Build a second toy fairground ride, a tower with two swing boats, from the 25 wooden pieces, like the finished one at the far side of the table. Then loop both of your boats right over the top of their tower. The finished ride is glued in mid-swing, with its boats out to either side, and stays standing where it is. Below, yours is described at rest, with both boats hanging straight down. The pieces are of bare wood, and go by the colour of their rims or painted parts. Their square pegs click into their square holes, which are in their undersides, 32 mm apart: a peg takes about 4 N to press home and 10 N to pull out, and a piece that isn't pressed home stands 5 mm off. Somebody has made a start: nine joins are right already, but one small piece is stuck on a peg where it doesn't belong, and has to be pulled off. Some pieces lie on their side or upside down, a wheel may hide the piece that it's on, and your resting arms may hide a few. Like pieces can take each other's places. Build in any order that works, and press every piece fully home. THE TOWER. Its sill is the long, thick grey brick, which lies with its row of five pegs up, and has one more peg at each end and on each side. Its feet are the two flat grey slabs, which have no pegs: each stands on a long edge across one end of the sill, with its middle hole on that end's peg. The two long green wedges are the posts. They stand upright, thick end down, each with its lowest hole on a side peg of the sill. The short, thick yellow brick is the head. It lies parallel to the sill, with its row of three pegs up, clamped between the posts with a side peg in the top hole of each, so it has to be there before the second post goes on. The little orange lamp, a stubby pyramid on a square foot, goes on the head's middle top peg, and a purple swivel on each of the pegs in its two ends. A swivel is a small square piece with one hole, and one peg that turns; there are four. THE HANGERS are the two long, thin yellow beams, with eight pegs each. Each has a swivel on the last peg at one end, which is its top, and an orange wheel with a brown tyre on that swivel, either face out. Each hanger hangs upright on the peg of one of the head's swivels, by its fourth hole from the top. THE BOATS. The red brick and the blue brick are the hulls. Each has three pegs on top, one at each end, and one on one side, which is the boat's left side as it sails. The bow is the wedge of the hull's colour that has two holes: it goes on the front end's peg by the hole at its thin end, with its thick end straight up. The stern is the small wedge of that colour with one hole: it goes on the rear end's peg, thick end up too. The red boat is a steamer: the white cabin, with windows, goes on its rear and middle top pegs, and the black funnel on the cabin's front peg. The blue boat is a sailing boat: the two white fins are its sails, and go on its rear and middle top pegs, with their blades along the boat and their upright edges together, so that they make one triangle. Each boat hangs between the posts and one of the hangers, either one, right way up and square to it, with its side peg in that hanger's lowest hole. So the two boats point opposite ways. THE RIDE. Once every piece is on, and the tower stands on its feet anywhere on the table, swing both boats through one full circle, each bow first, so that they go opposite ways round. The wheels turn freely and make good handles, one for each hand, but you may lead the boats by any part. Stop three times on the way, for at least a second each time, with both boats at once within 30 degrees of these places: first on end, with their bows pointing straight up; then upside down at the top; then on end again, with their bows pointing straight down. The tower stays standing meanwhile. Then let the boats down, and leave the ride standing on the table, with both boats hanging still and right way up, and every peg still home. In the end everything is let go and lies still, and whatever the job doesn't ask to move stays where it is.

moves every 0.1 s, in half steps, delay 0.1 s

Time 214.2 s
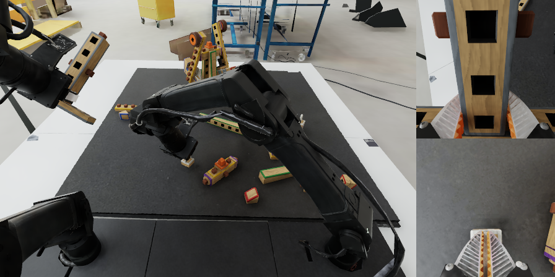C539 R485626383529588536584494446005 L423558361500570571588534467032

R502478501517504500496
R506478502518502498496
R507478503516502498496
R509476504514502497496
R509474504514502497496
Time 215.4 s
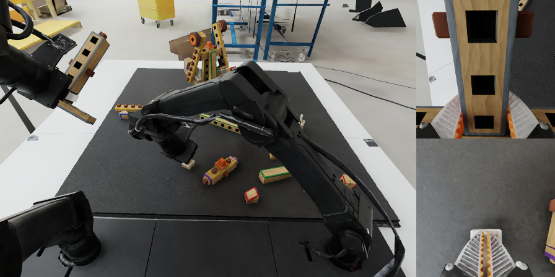C539 R486627382531586540583496445005 L424558361500570572588534466032

R502482505
R502486505
R503486503
R501486503
R501486503
R501486503
R501486503
R501486503
R501486503
R501486503
R501488503
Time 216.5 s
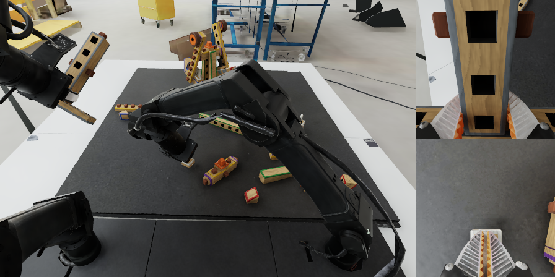C539 R486625382531585542583497445005 L424558361500570572588534466032

R501492503
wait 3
R500510500
R498520499
R496526499497502501496
R496524499
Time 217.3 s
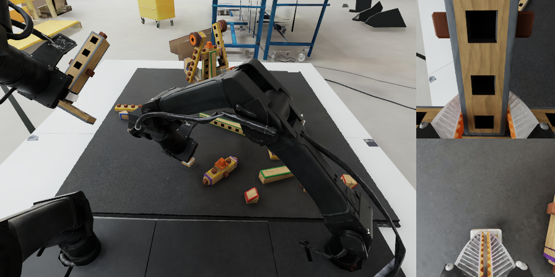C539 R486625382530585543583498444005 L424558361500570572588534466032

R496528499
R499534497
R500540496
R501544496
R502546494
